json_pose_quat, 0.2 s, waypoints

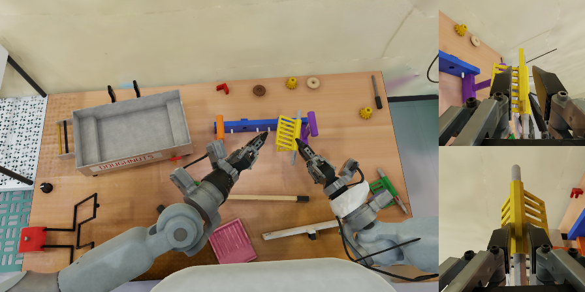R 416 -191 192, 85 52 4, 10 -8 -99, 16. L 425 -97 226, 73 -67 -16, -19 -42 89, 20. Camera 101 26 965, 38 -2 -92, -6 -100 0
{"right": {"position": [0.416, -0.191, 0.192], "rotation": [0.607, -0.621, 0.303, -0.391], "gripper": 0.016}, "left": {"position": [0.425, -0.097, 0.226], "rotation": [0.522, 0.747, 0.140, 0.388], "gripper": 0.020}}

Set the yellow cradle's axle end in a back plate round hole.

{"right": {"position": [0.427, -0.174, 0.194], "rotation": [0.629, -0.589, 0.331, -0.383], "gripper": 0.000}, "left": {"position": [0.426, -0.097, 0.225], "rotation": [0.520, 0.748, 0.140, 0.388]}}
